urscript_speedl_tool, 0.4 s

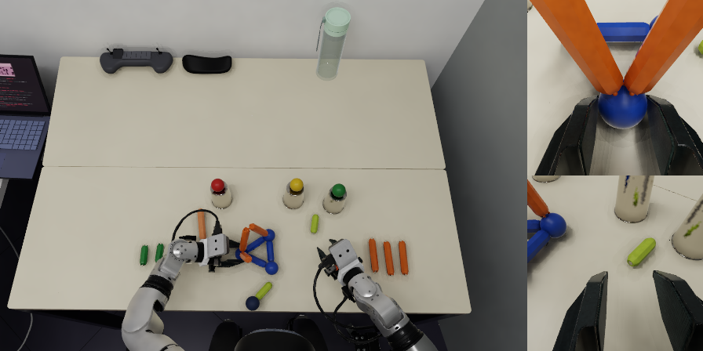R 141 941 245, -44 49 76, 85 -5 53, 32. L -69 1000 243, 87 48 8, 8 1 -100, 34. Camera 1020, -1 91 42, 100 1 0

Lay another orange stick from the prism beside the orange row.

speedl(in_tool([0.087, -0.147, 0.132, 0.53, 0.62, -0.58]), a=5) # right
rq_move(153) # right
speedl(in_tool([0.000, 0.000, 0.000, 0.00, 0.00, 0.00]), a=5) # left
rq_move(255) # left
